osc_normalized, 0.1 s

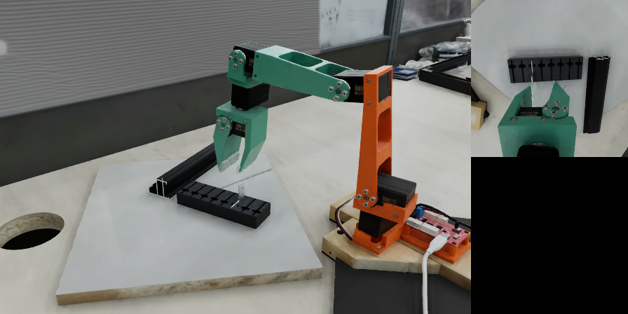R 169 -65 77, 8 -6 -99, 94 -31 10, 16. Camera 53 400 298, 22 -88 -42, -97 -23 -1

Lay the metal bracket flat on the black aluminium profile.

[-0.015, 0.012, -0.003, 0.007, 0.015, 0.006, 0.63]
